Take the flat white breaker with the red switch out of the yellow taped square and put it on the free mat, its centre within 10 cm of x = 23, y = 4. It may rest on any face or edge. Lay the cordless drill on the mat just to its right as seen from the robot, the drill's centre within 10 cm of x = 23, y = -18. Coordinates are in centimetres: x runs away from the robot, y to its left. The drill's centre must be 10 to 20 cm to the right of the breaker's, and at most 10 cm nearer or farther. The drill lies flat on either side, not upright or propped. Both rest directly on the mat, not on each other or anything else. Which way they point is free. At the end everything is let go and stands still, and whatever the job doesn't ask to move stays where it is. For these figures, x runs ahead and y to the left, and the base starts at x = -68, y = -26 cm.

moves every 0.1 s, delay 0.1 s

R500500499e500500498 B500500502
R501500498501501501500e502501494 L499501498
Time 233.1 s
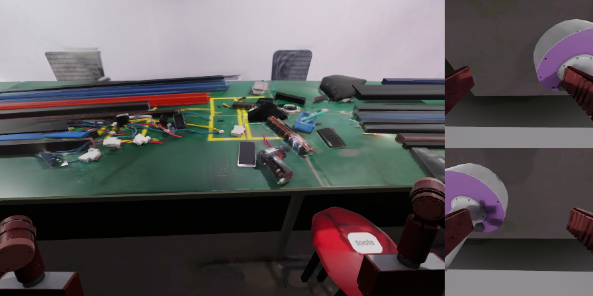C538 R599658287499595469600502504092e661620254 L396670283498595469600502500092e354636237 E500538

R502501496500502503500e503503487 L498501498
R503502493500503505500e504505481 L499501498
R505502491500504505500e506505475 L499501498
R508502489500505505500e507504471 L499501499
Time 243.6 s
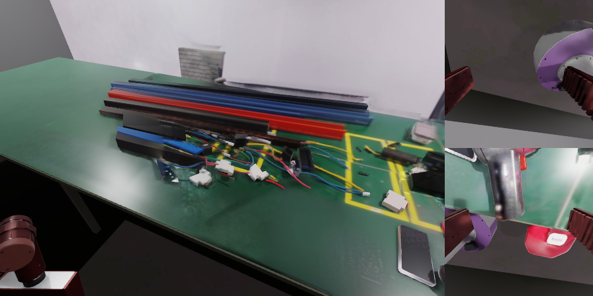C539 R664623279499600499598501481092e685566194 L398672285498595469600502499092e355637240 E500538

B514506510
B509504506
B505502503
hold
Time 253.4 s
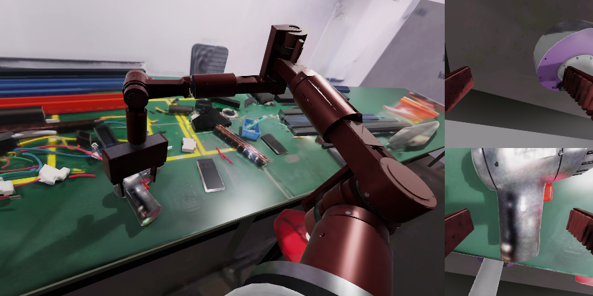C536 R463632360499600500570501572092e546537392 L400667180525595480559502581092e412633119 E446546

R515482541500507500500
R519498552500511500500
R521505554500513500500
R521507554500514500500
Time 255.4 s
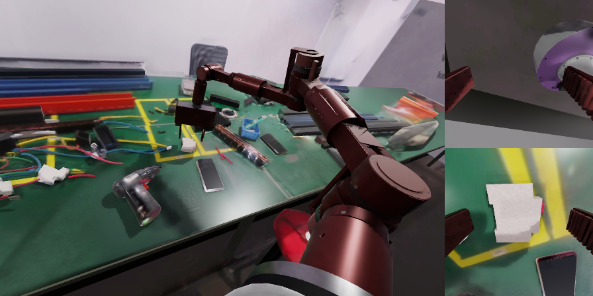C536 R493646445500600500599500511092e565548396 L400667180525595480559502581092e412633119 E446546

hold
R499506499500499500495
R499512497500498500495
R500514497
R500515498
R500514499
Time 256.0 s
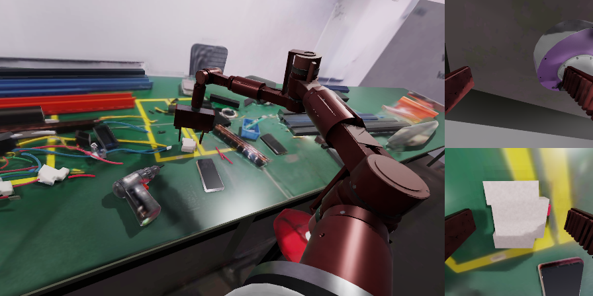C536 R493651444499600500599501513087e565550396 L400667180525595480559502581092e412633119 E446546

R500514500
R500508500
R500502500
hold
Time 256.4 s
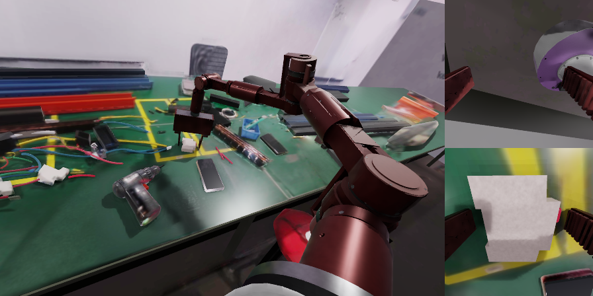C536 R493655444500600500599500513087e564552396 L400667180525595480559502581092e412633119 E446546

hold
R500500500501500500460
R500500500501500500460
R500500500500500500460
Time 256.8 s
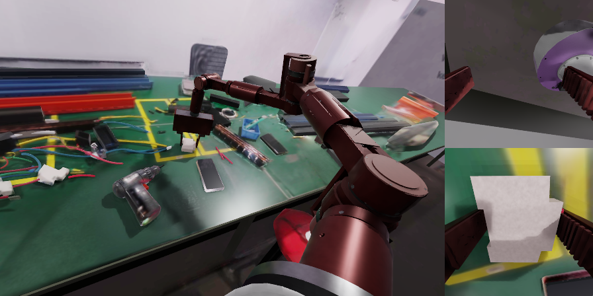C536 R492655443499600500599500513062e564552396 L400667180525595480559502581092e412633119 E446546

R500500500500500500460
R500500500500500500460
R500500500500500500460
R500488500
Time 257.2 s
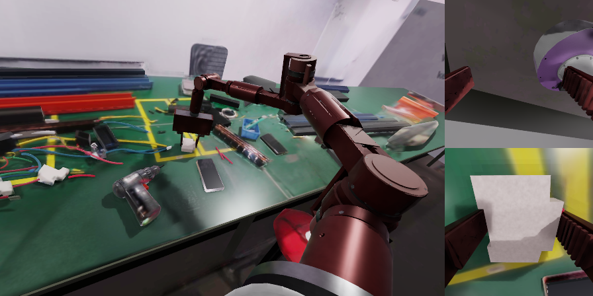C536 R492655443499600500599500513061e565551396 L400667180525595480559502581092e412633119 E446546

R500478500
R499465500
R500455500
R500461501
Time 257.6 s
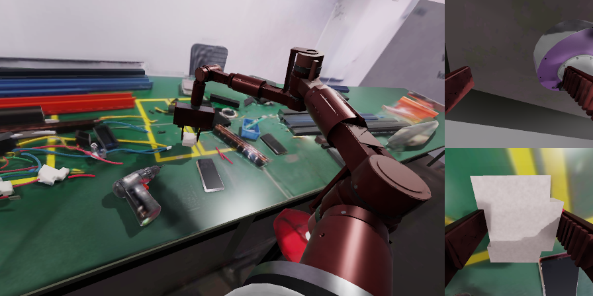C536 R492644443500600501599500513061e566547396 L400667180525595480559502581092e412633119 E446546

R500471501
R500485500
R500496500
hold
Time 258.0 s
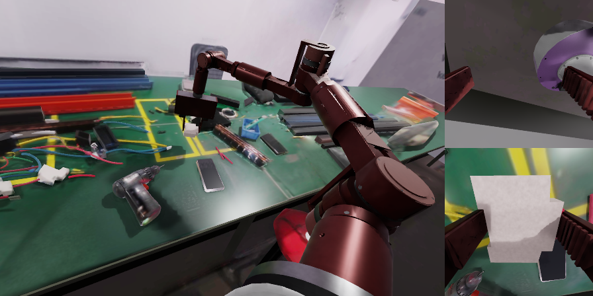C536 R492634443499600501599501513061e567543395 L400667181525595480559502581092e412633119 E446546

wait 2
R494500491
R488500481
R479499466
R472499455
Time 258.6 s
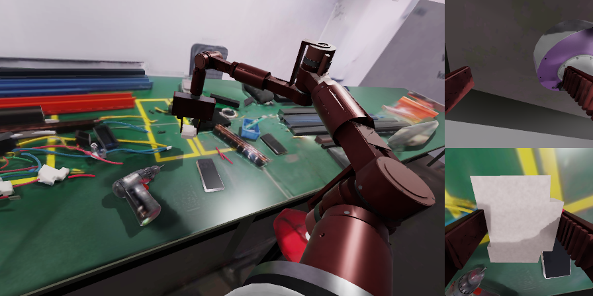C536 R489634437500600501599500512061e567543395 L400667181525595480559502581092e412633119 E446546

R470499451
R469499450
R468499450
R469499450
